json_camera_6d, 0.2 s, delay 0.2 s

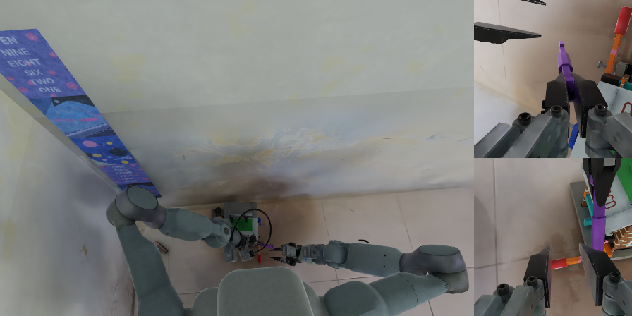R 151 416 1319, -74 20 64, 8 -92 38, 26. L 100 376 1329, 59 32 74, -80 36 48, 6. Camera 1572, -1 -41 -91
{"right": {"position": [0.151, 0.416, 1.319], "rotation": [-0.666, -0.333, -0.668, 0.082, -0.922, 0.378], "gripper": 0.026}, "left": {"position": [0.100, 0.376, 1.329], "rotation": [0.110, 0.875, -0.471, -0.799, 0.360, 0.482], "gripper": 0.006}}

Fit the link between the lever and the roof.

{"right": {"position": [0.110, 0.450, 1.310], "rotation": [-0.581, -0.467, -0.667, 0.277, -0.883, 0.378], "gripper": 0.027}, "left": {"position": [0.079, 0.360, 1.329], "rotation": [0.158, 0.842, -0.517, -0.888, 0.350, 0.299], "gripper": 0.000}}
